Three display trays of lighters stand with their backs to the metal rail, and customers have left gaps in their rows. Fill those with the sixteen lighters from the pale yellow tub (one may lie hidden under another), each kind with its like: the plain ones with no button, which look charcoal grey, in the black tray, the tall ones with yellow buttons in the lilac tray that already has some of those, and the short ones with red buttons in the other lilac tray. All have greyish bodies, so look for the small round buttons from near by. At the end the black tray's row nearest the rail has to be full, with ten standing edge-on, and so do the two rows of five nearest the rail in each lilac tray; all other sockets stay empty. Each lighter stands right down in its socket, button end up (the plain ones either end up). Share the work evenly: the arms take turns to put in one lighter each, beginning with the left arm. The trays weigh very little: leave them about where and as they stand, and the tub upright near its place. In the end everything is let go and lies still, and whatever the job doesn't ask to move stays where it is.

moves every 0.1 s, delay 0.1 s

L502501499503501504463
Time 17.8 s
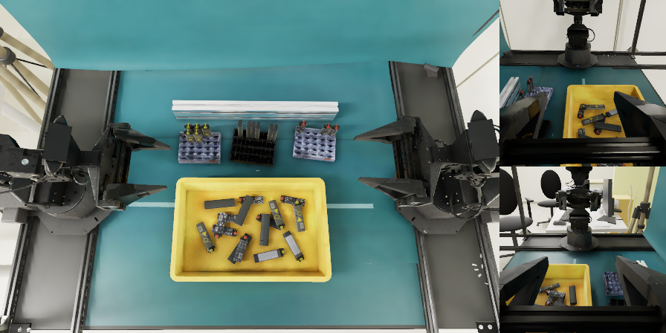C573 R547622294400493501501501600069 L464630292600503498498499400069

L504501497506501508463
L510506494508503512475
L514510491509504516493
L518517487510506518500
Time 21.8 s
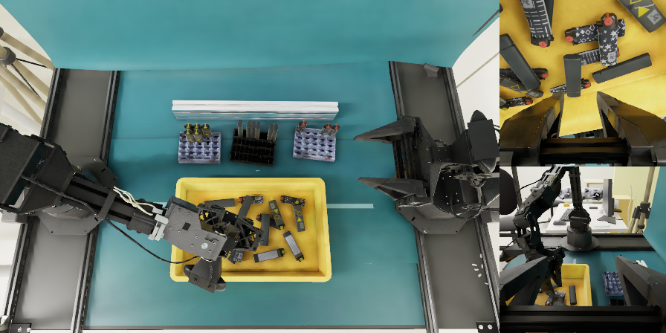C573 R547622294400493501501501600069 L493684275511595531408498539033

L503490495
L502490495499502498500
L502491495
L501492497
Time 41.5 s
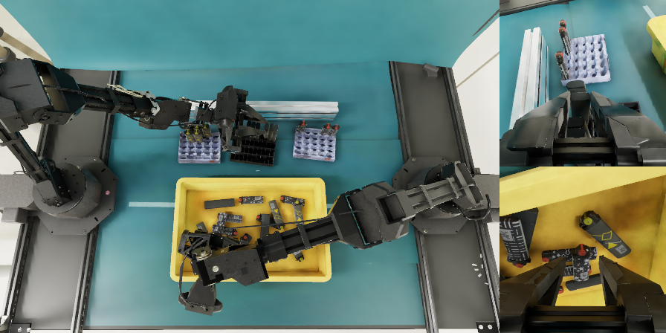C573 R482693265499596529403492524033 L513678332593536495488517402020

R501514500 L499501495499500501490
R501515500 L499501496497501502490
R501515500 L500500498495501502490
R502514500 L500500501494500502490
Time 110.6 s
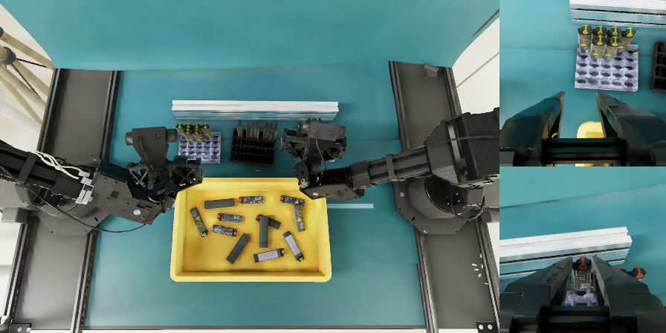C573 R543678339514536592599501484019 L456668309496573568600501506031

R500502500
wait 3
R499501500
R499502500
R499503500
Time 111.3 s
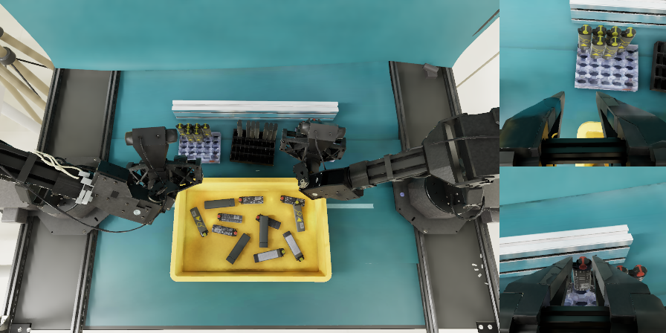C573 R543679339514536592599500484019 L456668309496573568600501506031

R498503500
R499505500
R499507500
R498508500
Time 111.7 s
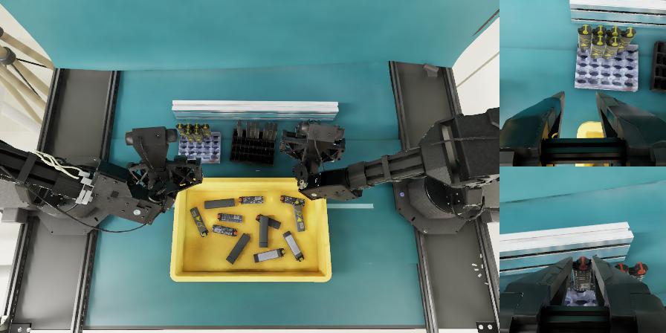C573 R543681339515536592599500484019 L456668309496573568600501506031

R499506500
R498502500
hold
hold
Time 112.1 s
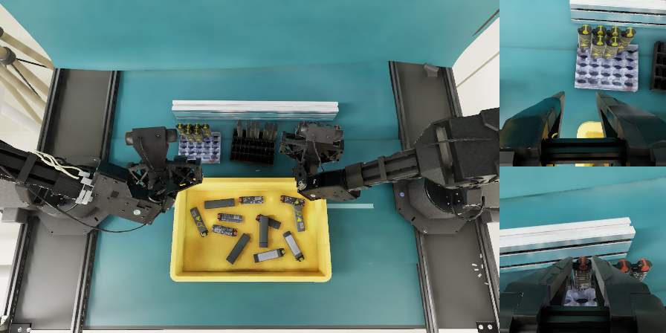C573 R543682339515536592599500484019 L456668309496573568600501506031

hold
R499499500500499501514
R499499500500499501514
R499499500500499500510 L502498497496503502500
R500498500 L504497495492505503500
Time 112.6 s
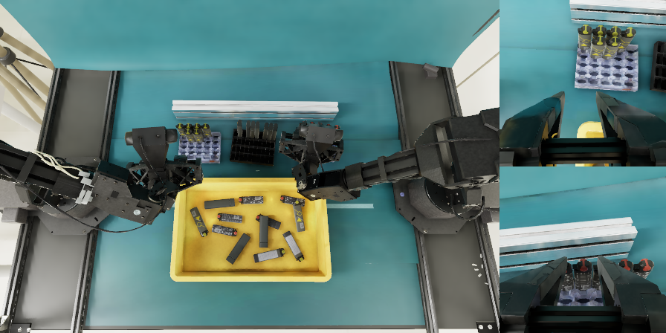C573 R543683339514536592599501485030 L456667309496574567600501505031

R500496497497497500500 L513498487487506503500
R501494494495494500500 L522501480483507504500
R503489484492491500500 L528505474483507504500
R504486475490489499500 L530509472485506504500
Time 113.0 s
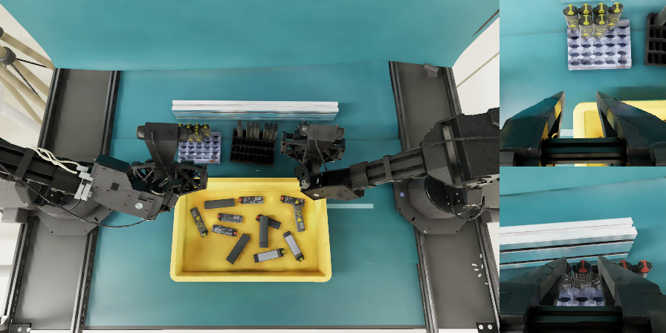C573 R544682338511539591599500488031 L461667304498583555600506495031

R503487470489489499500 L527510474487505504500
R505487466490489500500 L527510474488505503500
R507486463490490500500 L529511473488505503500
R508485459490489500500 L530512472487506503500
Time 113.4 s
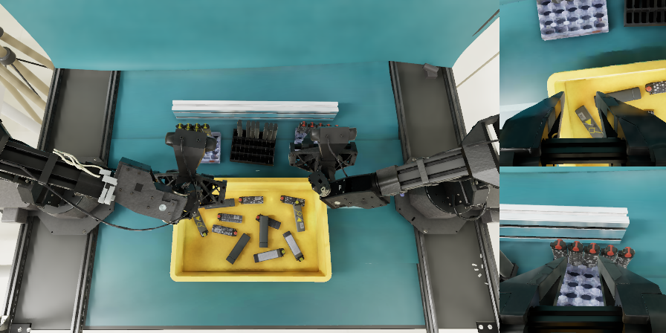C573 R546676327499551586600498502031 L472670293497592540598509485031

R505491472493493500500 L521509482491503502500
R506492472494493499500 L521509482491503502500
R508491468493493499500 L524510479490504503500
R509488460492491499500 L528512474488505503500
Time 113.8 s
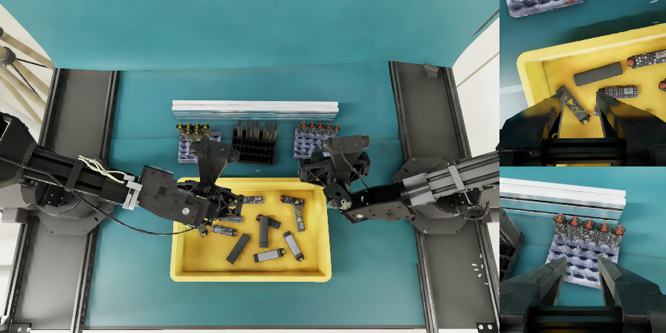C573 R548673317492558581599498511031 L480673286496596529597511478031

R506492471494493499500 L520508482492503502500
R507492472494493499500 L519509484491503502500
R509492468493493499500 L521510482489504503500
R509489460492491499500 L524511479488505503500
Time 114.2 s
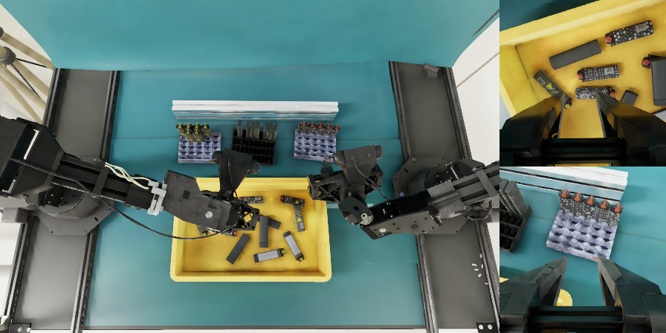C573 R551669306486564575598499519031 L487677279494598518595511470031

R506493471495493499500 L517507486492502502500
R506492471494493499500 L515506487491503502500
R506491467493493499500 L517507486489504502500
R507488458491490499500 L519508484487505503500
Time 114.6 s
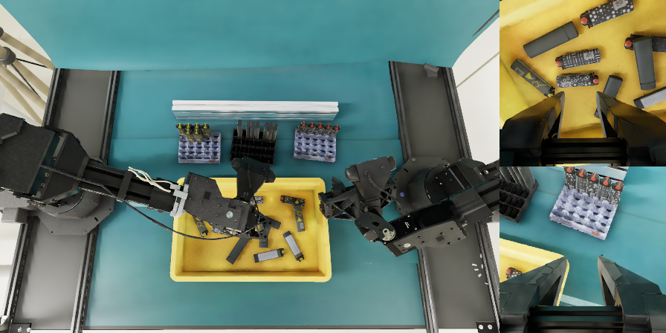C573 R554667296482570569596499527031 L492680273491599508592511463031

R503491468494492500500 L514505490491502502500
R503492469493493500500 L511504491491502502500
R505491465492492499500 L511504490489504502500
R506488457490489499500 L512506490487505502500
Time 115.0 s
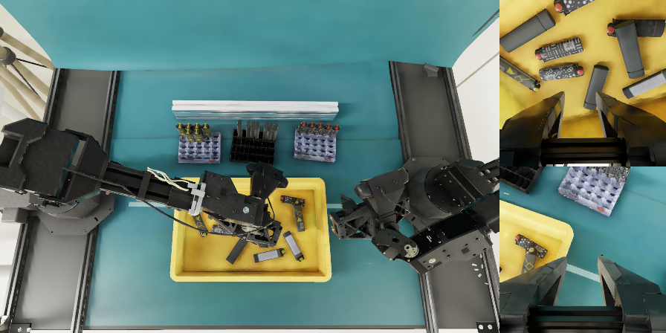C573 R556665286477575563594500534031 L496682270488599498590510458031

R506489457489488499500 L511504492486504502500
R505490462489489500500 L509503495487504503500
R504492468491490500500 L507501496489503502500
R503493473492492500500 L506500497491502501500
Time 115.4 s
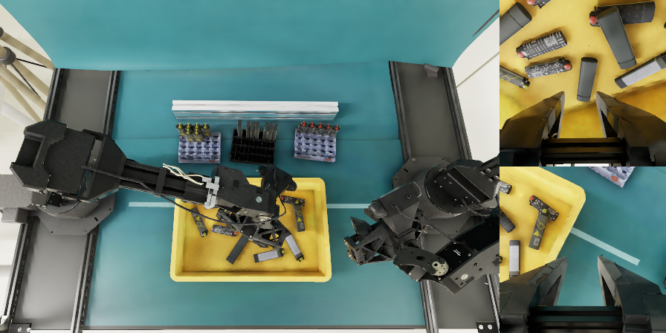C573 R560661273471582549589504546031 L499684267483597483586507449031

R501495481494494500500 L505499498494501500500
R500496484495494500500 L504499498494501501500
R499496484494494500500 L504498498493501501500
R499496482494493500500 L503499499494501501500
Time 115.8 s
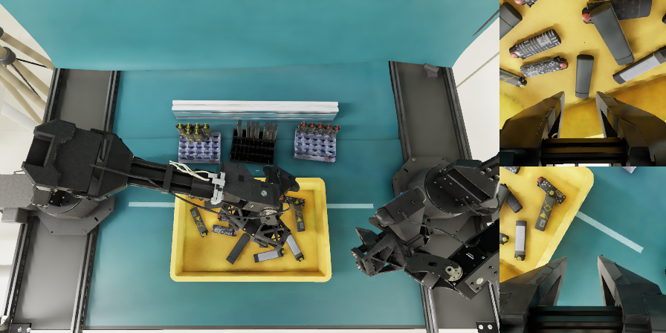C573 R561661269470584544587505550031 L499685266480596478585505447031

R499496484494494501500 L503498500494501500500
R500496484495494501500 L504498499494501500500
R500496485495494500500 L504497499494501500500
R500497485495494500500 L503497500495501500500
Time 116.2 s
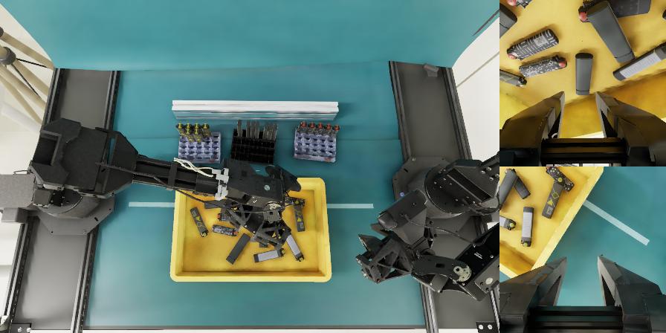C573 R562660265468587537583508555031 L499685266478594473583503444031

R499497488496495500500 L503497500496500500500
R498497490504476492500 L503497500497499499500
R498497492513456485500 L504497500
R498497493510466489500 L503498500
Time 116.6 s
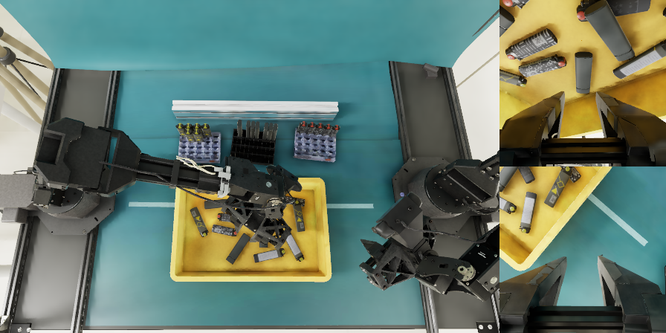C573 R562660264467588534566495575031 L499685266477593471582503443031

R498497493503485496500 L503497500
R498498493500496500500 L502498500
R497498494 L502498500
R497498494 L501498500
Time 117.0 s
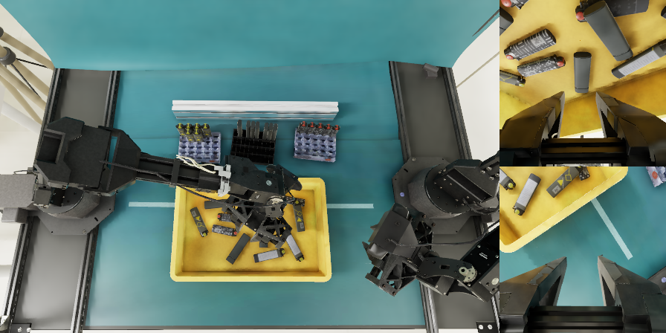C573 R562660264467588534557490582031 L499685266477593470583502444031

R497498494 L501498500
R498498495 L501498500
R498499496 L501498500
R499500498 L501498500
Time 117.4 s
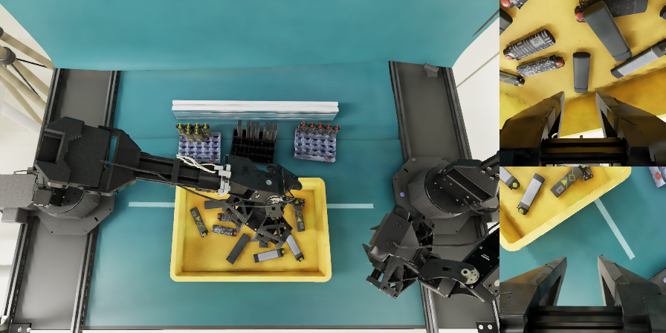C573 R562659262466588533556491582031 L500685266478593470583501444031

hold
hold
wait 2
L500506501500501499500
L500514501500502498500
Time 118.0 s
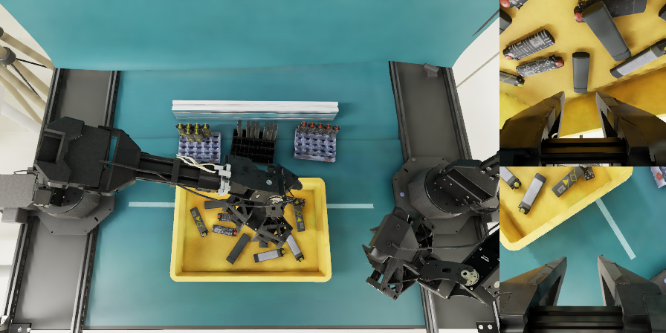C573 R562659262466588533556491583031 L500685266479593470583500444031

L499523500
L496527500
L495529500
L494527500
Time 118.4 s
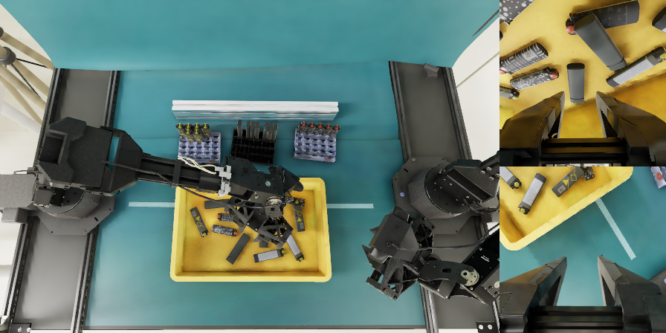C573 R562659262466588533555491583031 L501690267482594470582497442032

L494524500500500503500
L494521500
L494519500500500503500
L494519500500500503500
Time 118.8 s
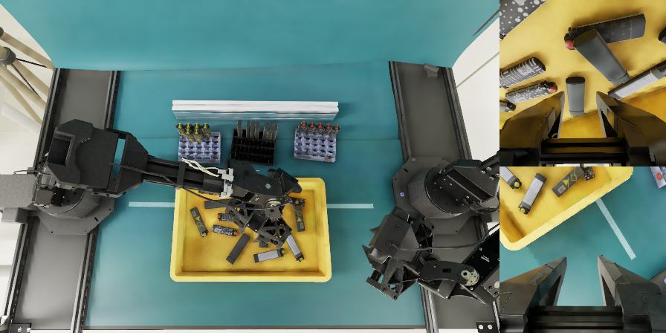C573 R562659262466588533555491583031 L501695267482593469582497443032

L494519500500500503500
L494518501500500503500
L493516501500500503500
L493513500501501503500
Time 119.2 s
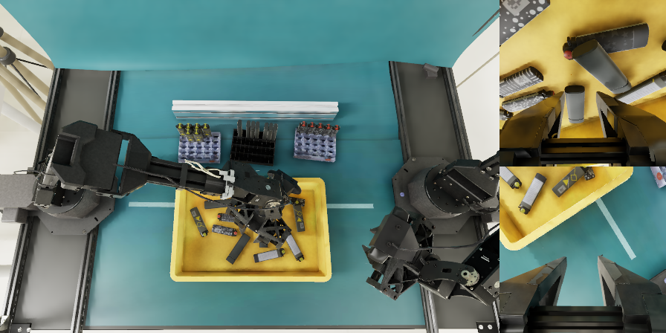C573 R562659262466588533555491583031 L502697267482593469582497443032

L493510500501501503500
L493510500500500504500
L493510499500500504500
L494510499500501503500
L495507500
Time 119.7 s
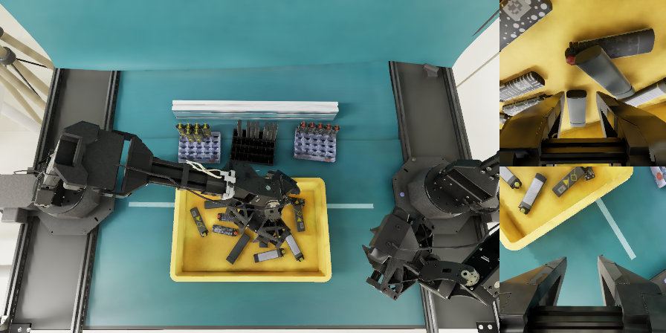C573 R562659262466588533555491583031 L501699267481593469582498443032

L496504500
L497503499
L497502499
L498502499
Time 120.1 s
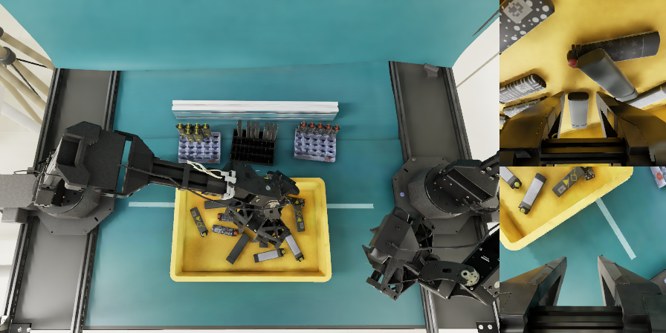C573 R562659262466588533555491583031 L501699267480593469582498442032

L498502500
L498502500
L498502500
L499502500
L499502500
L499502500
L499502500
L499502500
L499502500
L499502500501500501476
L499502500501500501476
L500502499500499500486
L501500498500500499488
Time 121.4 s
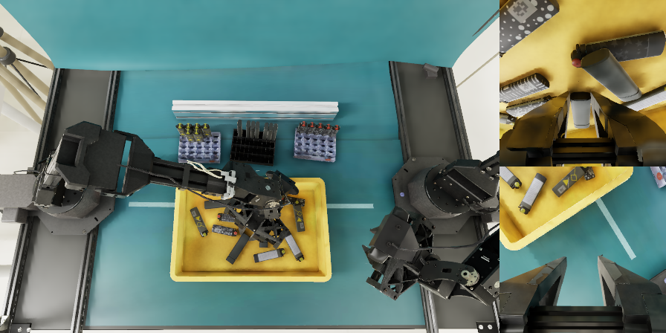C573 R562659262466588533555491583031 L500699267479593469582499442020

L501500498500500499488
L501499499500500499488
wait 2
L501491499
L501483499
L501476503502503494490
L503468506503506487490
L504458514503508480490
